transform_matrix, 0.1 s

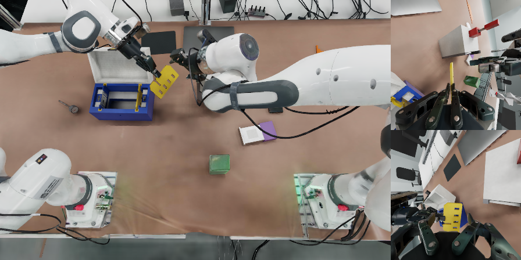R 457 110 273, 33 60 -73, -30 -67 -68, 85. L 455 205 248, -35 -60 -72, -44 -57 69, 6. Camera -16 32 933, 31 2 -95, 0 -100 -2
right matrix: 0.897 -0.298 0.326 0.457 -0.440 -0.667 0.601 0.110 0.038 -0.683 -0.730 0.273; gripper: 0.085
left matrix: 0.826 -0.441 -0.352 0.455 -0.561 -0.574 -0.597 0.205 0.061 0.690 -0.721 0.248; gripper: 0.006

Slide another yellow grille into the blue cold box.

right matrix: 0.917 -0.224 0.329 0.438 -0.378 -0.750 0.543 0.060 0.125 -0.622 -0.773 0.293
left matrix: 0.734 -0.578 -0.358 0.452 -0.666 -0.505 -0.550 0.233 0.137 0.642 -0.755 0.244; gripper: 0.000
